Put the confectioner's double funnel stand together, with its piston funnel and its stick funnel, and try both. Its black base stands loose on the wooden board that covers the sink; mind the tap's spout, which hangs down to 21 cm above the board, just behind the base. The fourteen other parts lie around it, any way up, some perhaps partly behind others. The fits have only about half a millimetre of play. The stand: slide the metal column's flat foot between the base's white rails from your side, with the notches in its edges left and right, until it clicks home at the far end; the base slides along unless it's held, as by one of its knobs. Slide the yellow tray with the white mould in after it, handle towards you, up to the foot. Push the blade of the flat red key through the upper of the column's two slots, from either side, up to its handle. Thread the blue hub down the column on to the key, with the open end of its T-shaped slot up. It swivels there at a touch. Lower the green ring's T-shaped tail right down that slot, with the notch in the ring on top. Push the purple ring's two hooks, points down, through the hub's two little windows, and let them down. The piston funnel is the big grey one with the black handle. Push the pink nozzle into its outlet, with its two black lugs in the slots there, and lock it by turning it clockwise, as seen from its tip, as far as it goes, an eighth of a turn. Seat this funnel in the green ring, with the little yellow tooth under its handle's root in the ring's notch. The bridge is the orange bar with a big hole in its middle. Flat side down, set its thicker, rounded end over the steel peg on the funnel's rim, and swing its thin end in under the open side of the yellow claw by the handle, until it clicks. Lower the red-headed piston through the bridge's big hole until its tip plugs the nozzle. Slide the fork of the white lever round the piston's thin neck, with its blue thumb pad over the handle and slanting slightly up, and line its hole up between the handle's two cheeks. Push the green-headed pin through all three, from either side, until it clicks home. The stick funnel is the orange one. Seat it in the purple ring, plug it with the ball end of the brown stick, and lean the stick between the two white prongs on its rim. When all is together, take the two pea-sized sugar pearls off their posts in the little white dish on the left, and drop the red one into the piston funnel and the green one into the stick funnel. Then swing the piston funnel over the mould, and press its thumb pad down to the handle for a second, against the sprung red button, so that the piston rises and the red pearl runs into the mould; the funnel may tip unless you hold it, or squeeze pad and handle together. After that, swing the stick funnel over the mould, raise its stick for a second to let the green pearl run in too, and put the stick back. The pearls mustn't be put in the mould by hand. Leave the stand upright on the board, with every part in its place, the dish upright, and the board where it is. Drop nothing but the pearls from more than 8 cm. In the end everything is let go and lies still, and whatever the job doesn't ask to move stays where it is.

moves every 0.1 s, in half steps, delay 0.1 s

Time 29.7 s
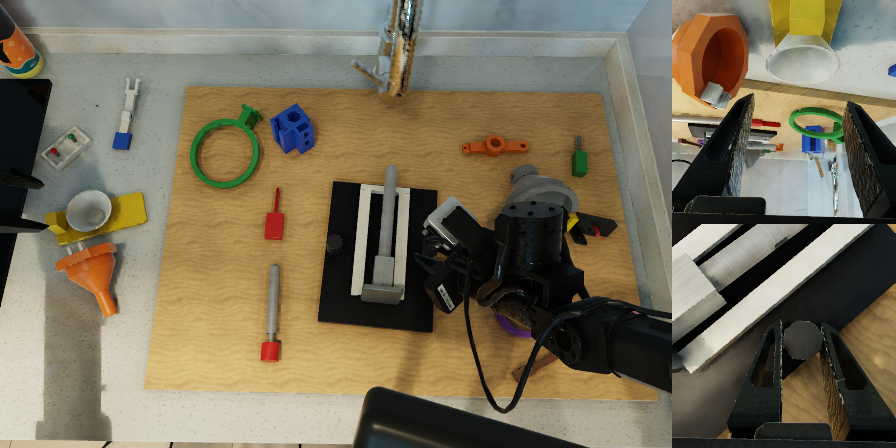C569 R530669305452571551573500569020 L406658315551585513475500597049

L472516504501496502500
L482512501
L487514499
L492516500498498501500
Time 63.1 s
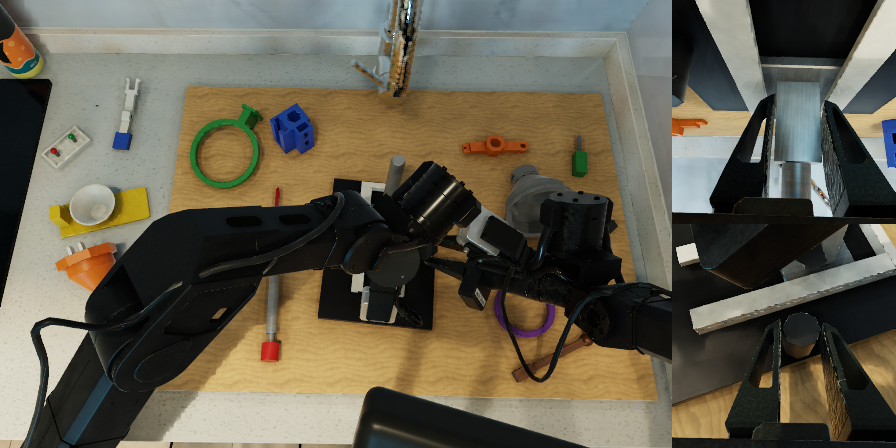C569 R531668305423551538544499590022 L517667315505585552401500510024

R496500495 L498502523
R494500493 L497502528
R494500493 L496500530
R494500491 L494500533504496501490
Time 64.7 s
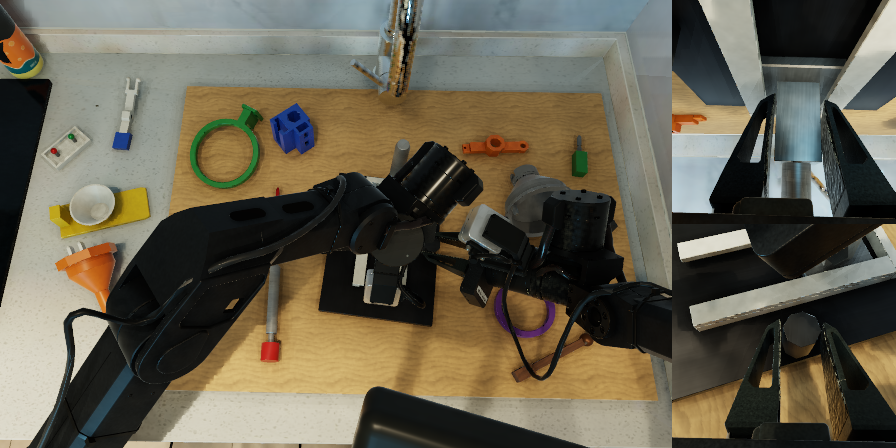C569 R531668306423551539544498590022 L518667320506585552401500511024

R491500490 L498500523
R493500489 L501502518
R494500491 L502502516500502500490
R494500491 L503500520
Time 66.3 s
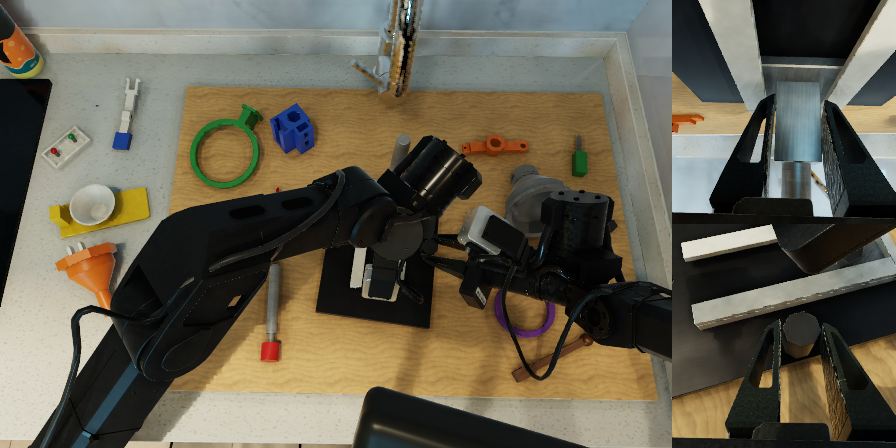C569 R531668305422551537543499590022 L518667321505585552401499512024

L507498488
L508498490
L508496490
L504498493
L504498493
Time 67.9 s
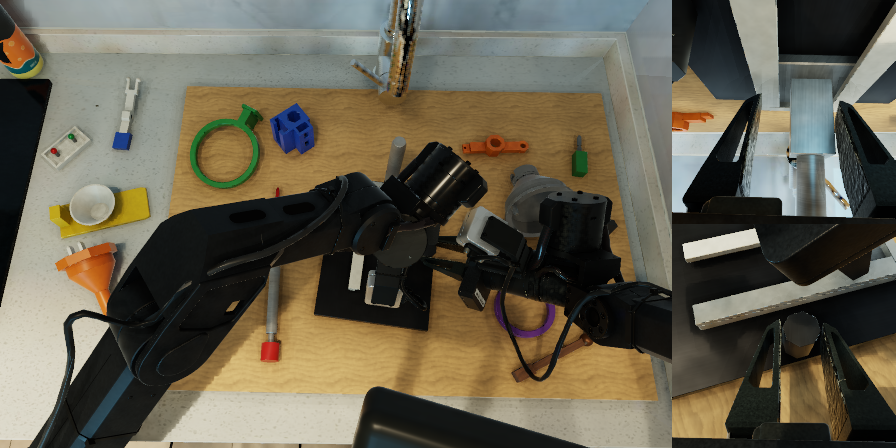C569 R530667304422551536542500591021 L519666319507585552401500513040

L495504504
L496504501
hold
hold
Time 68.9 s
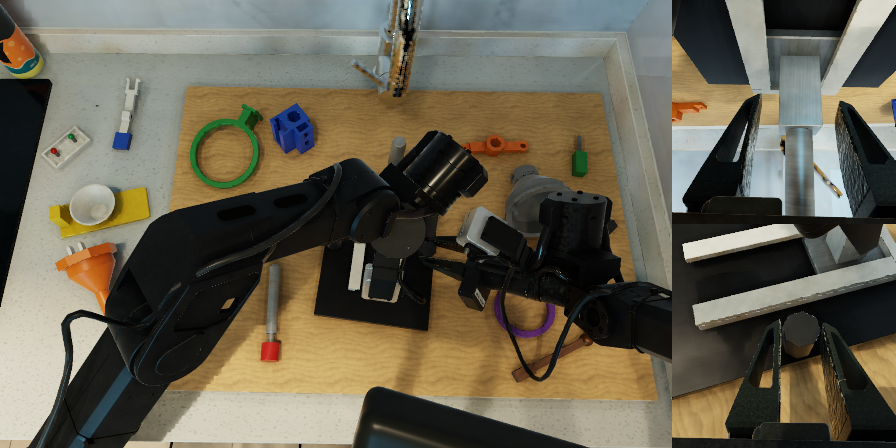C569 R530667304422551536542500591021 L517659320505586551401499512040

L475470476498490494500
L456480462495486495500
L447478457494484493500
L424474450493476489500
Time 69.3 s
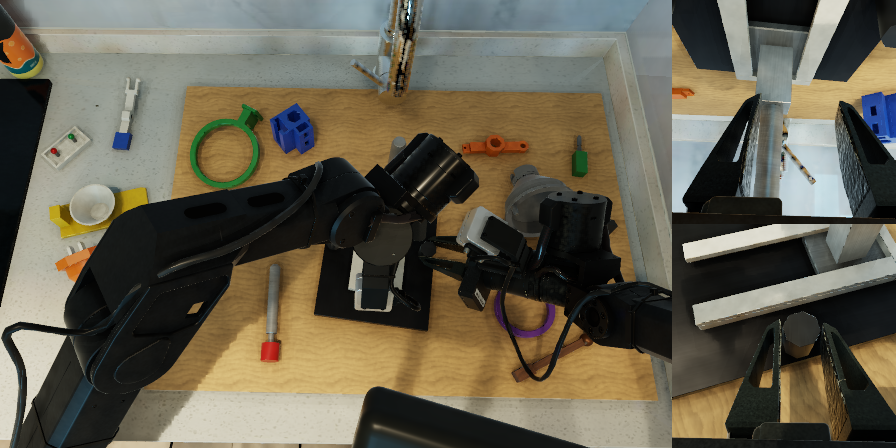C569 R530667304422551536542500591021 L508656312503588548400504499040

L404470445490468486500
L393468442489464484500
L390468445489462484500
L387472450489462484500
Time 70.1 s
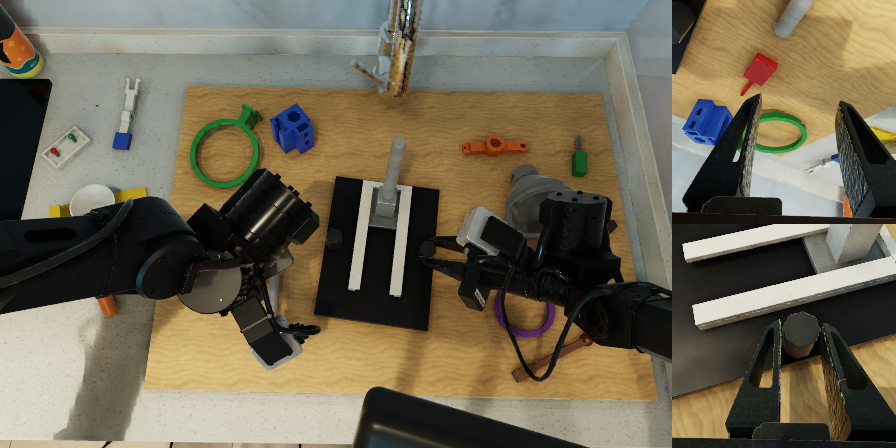C569 R530667304422551536542500591021 L470652293502595531418519446040

L375490484487450483500
L375496491486448481500
L373500497485448483500
L375506511485446483500
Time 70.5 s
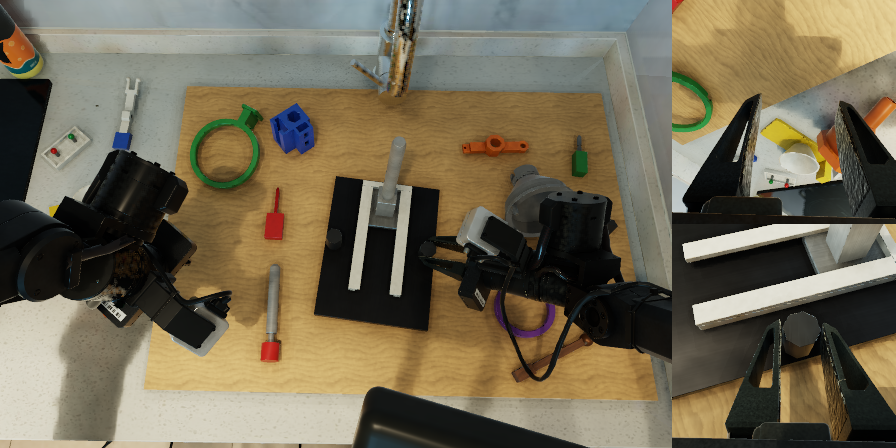C569 R530667304422551536542500591021 L446652291507598520444521420040

L375512522485442483500
L378520533483442484505
L383526542481444484505
L401530546482452486500
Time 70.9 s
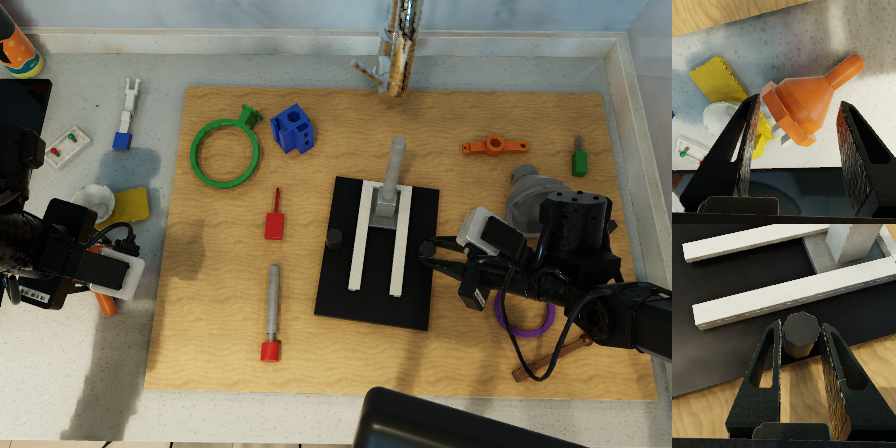C569 R530667304422551536542500591021 L424654297514598514481517403044

L415532546482458486500
L433532543484466488500
L443530541487472489500
L449532547487472489500
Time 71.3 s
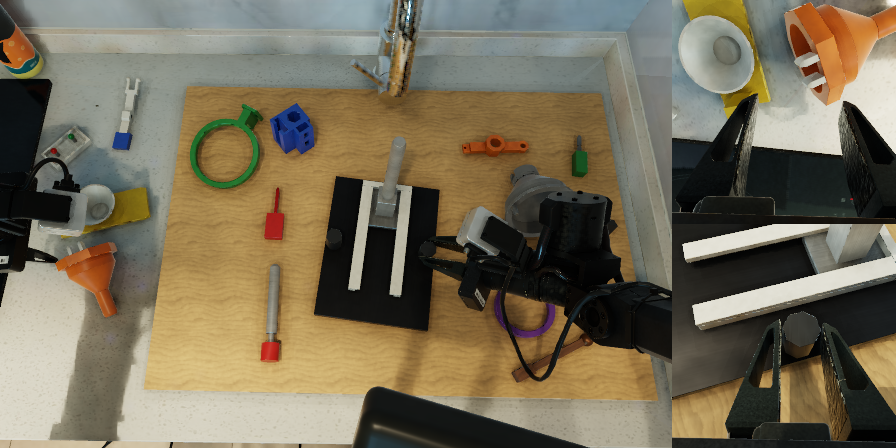C569 R530667304422551536542500591021 L411658305520597509506508401044

L447534556487470489500
L455538549489476491500
L467538538492482492500
L483526521495492495500
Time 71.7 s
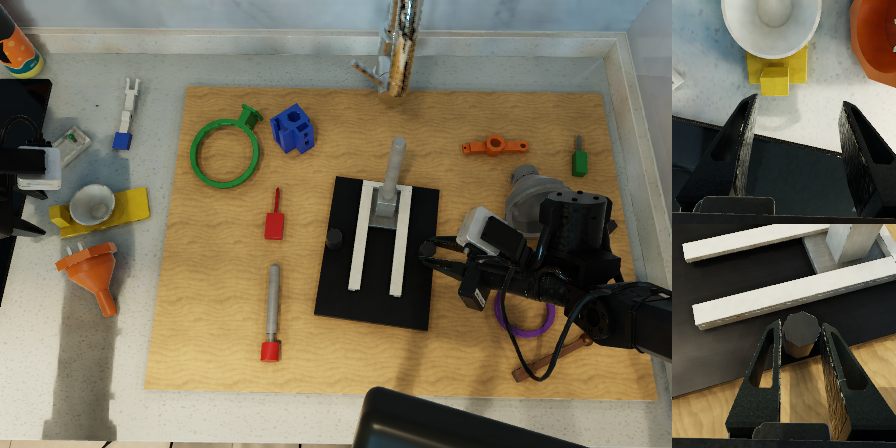C569 R530667304422551536542500591021 L403664315525597507524501403044

L494512508
hold
hold
hold
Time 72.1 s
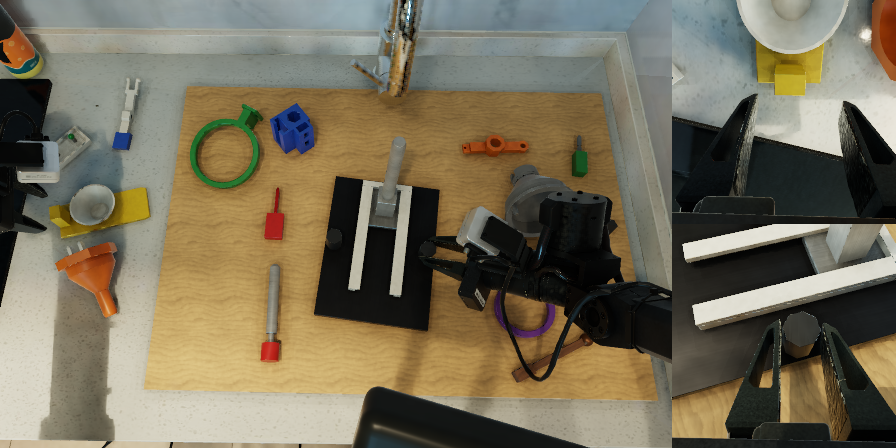C569 R530667304422551536542500591021 L402665316526596506525500403044

L505514505502500499500
L510524508
L514526505503500497500
L511524503
L506522500
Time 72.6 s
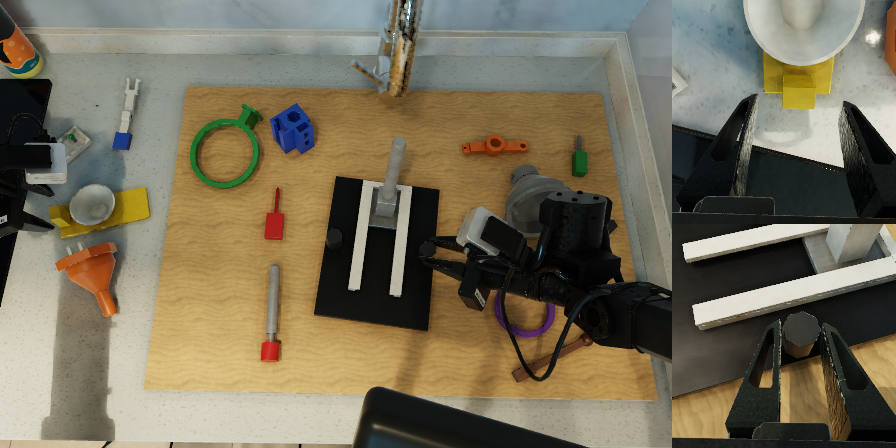C569 R530667304422551536542500591021 L403669317526596509526502403044

L506520500
L506516498
L506516498
L506516500
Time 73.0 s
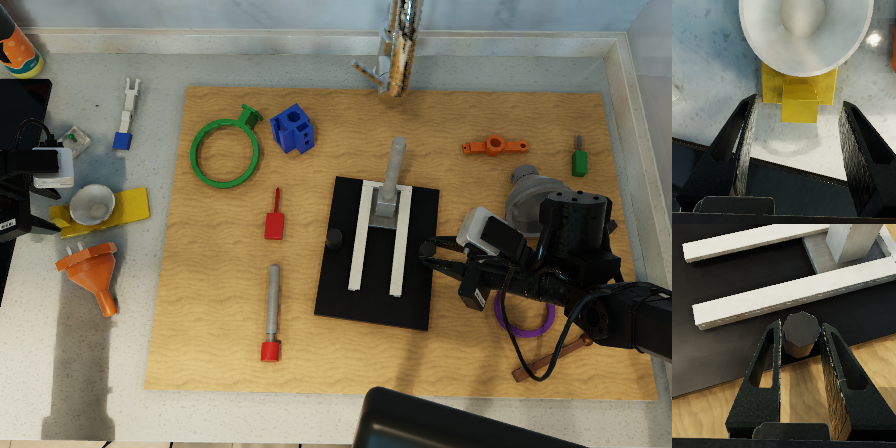C569 R530667304422551536542500591021 L404672317527596509526502403044

L506518500
L504512499498500501463
L501506498498500501463
L501504498498502501477
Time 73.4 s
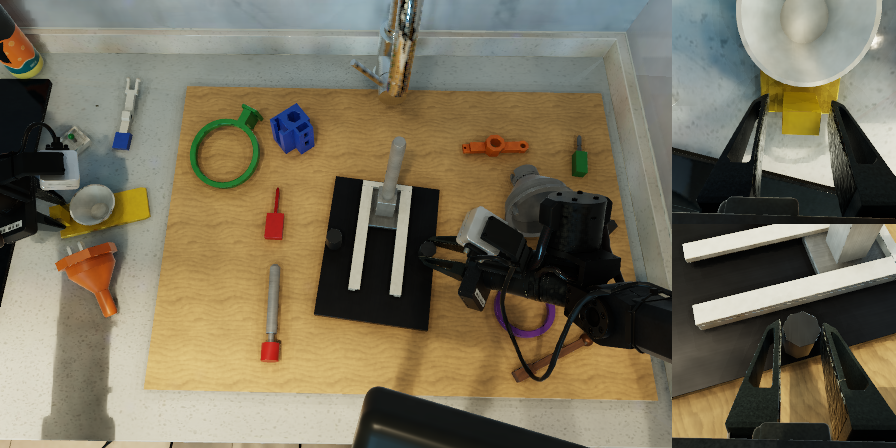C569 R530667304422551536542500591021 L404673318527596509526502403019

L501504498500502500489
L501504498498500501489
L501502498498500501489
hold
L501504498
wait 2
L500480500
L499456502502500499490
L523434502504492499490
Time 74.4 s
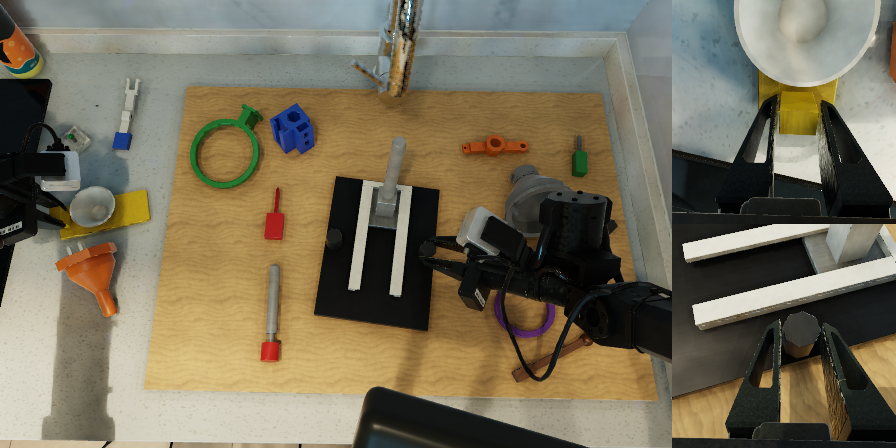C569 R530667304422551536542500591021 L405670316527596506527499404020

L549420497504486501490
L566426492506484500490
L573440488506484500490
L571448487506484500490
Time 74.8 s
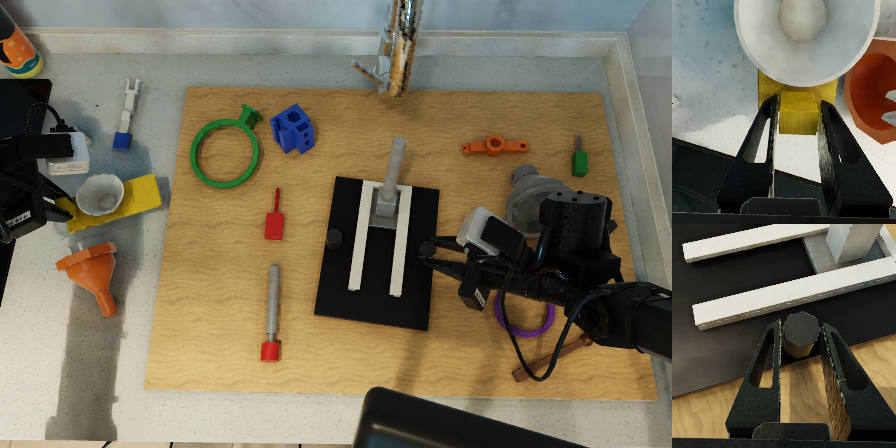C569 R530667304422551536542500591021 L415661315525596509539499408020

L548462493506492500490
L547466489506492500490
L555468483504484501490
L573466478506484498490
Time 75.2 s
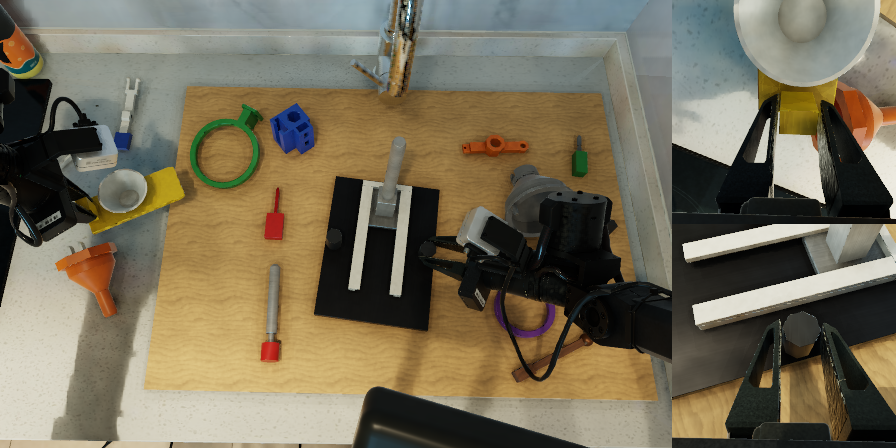C569 R530667304422551536542500591021 L425657311523597511549499413020

L551468488508492498490
L550472484506490498490
L558476478504482499490
L575472471505484496490
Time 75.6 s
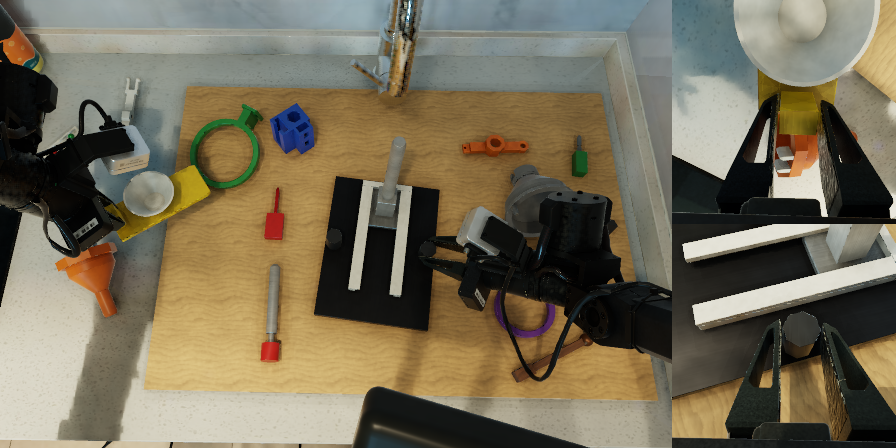C569 R530667304422551536542500591021 L438653307520597515560500420020

L549474482506492498490
L549476481505492496490
L557482474504482499490
L573480465505484496490
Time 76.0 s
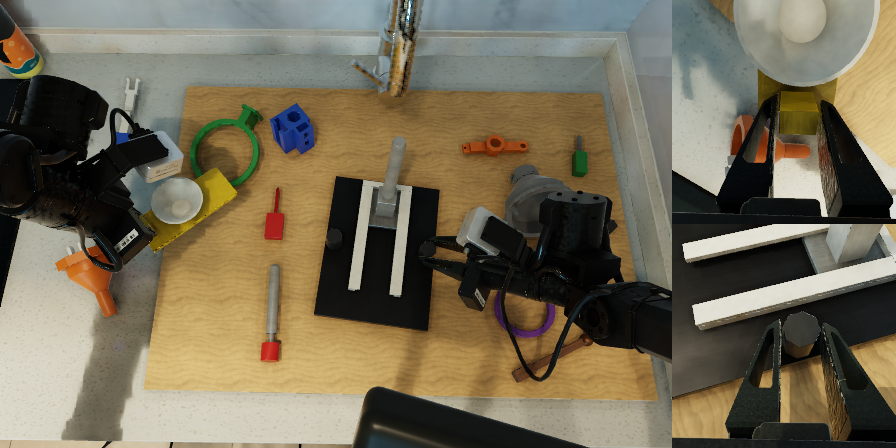C569 R530667304422551536542500591021 L446651303518597517568501427020

L550480478505492496490
L548484477503492495490
L554488471503482497490
L571488462503484495490
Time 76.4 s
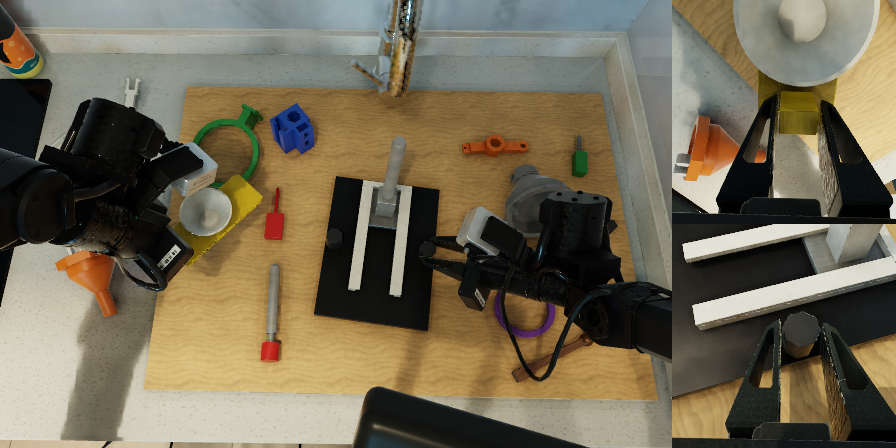C569 R530667304422551536542500591021 L457650298515597521576502435020

L549488474503492495490
L547490475501492498490
L551494467502484499490
L569498456499486496490
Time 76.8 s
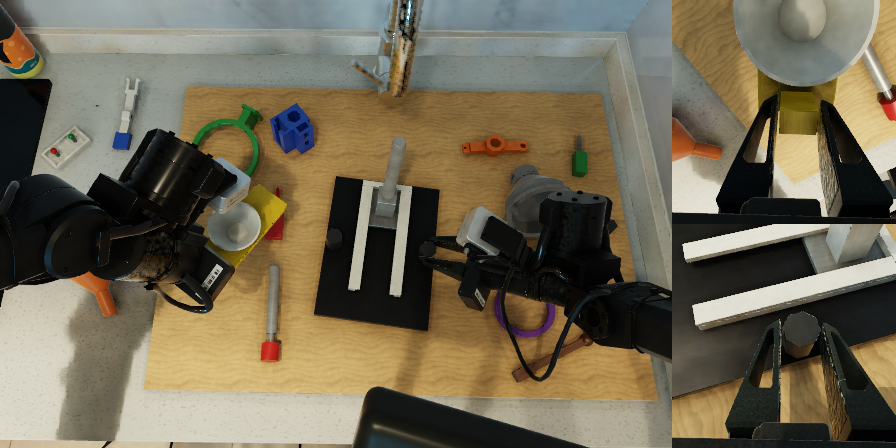C569 R530667304422551536542500591021 L467648292513596524583503444020

L547500468499492498490
L545502469499492498490
L553502467499482498490
L568502459499484496490
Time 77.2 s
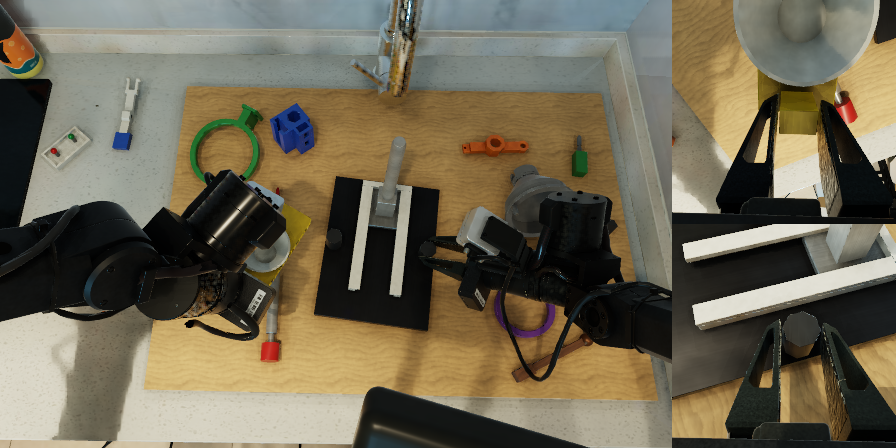C569 R530667304422551536542500591021 L476649285511596525589502454020

L548502472499492498490
L545506469499492498490
L550508464499484498490
L562510454499486498490
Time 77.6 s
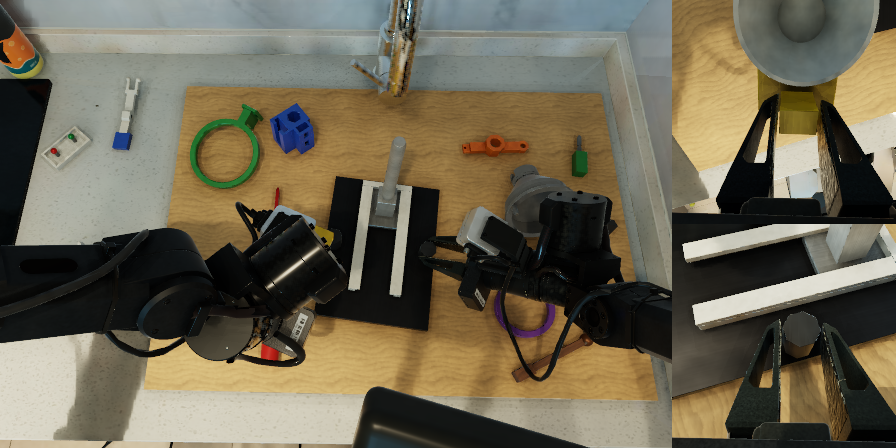C569 R530667304422551536542500591021 L486650278509596526593501464020

L543508469500492500490
L543512468498492501490
L550514462499484498490
L560520453499484498490
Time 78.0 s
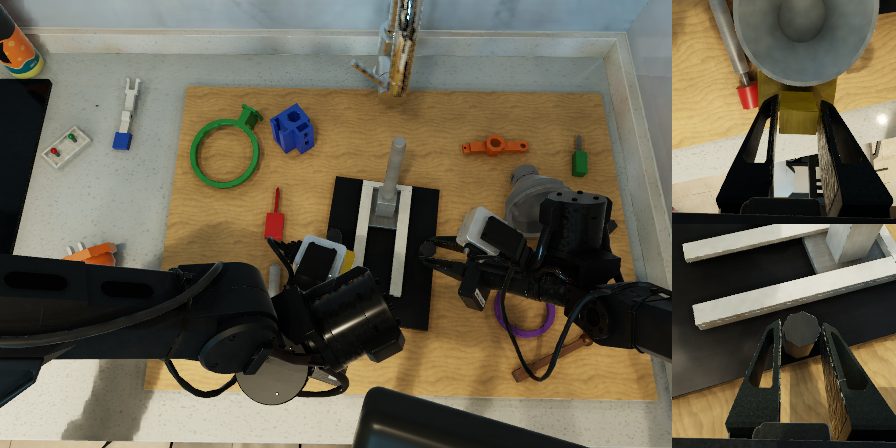C569 R530667304422551536542500591021 L495652271506596528596501473020

L541516466498492501490
L537520469498492501490
L538520471499488498490
L539522469499490498490
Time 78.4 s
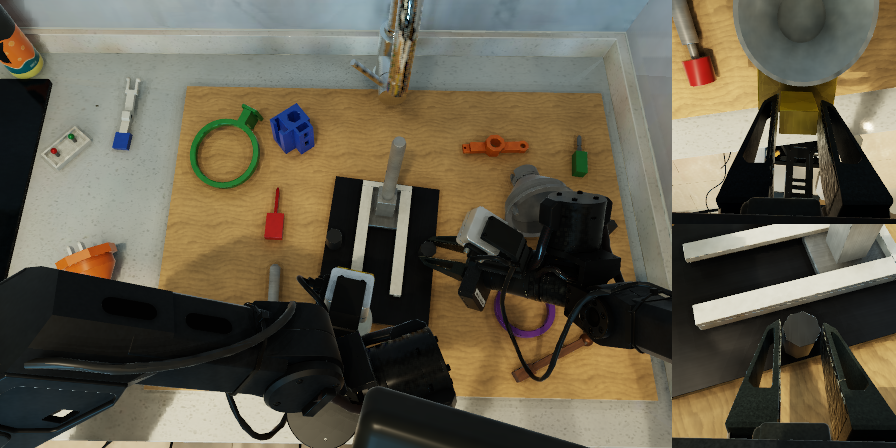C569 R530667304422551536542500591021 L503656264504596528598501482020

L529518476498492501490
L521518486
L519518493500496500490
L517516495499494498490
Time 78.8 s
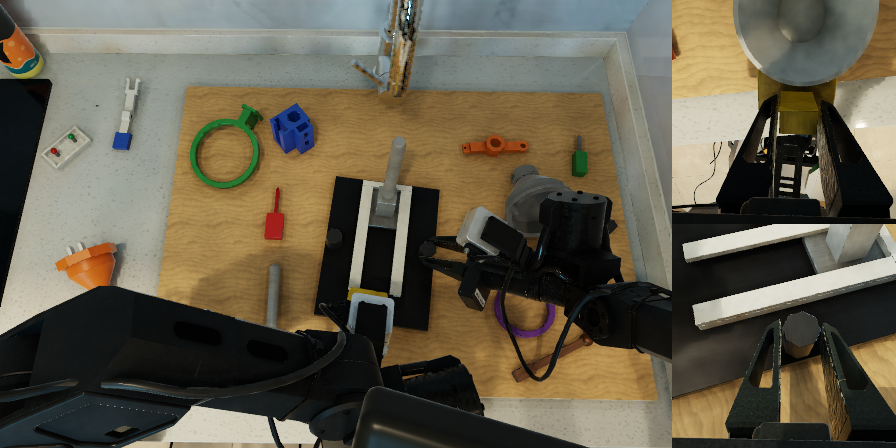C569 R530667304422551536542500591021 L507660260502596527599502486020

L515512496
L510506497
L504506501
L501508504
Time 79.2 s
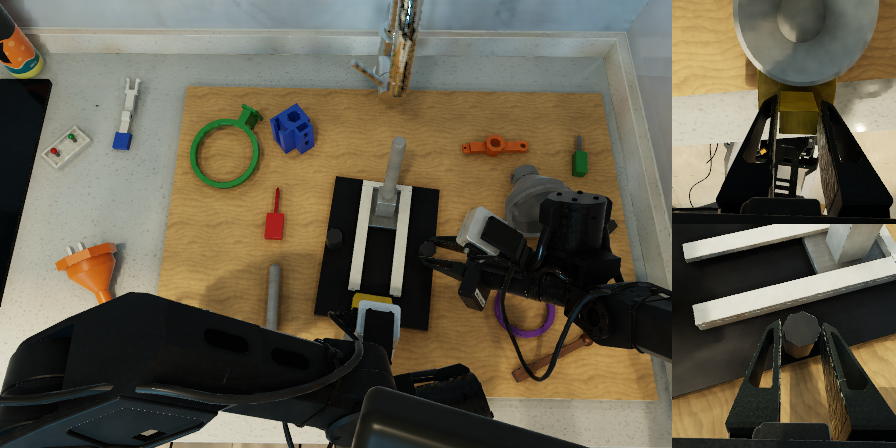C569 R530667304422551536542500591021 L509662260502596528599502487020

L499508504
L499508504
L500510508
L500506506
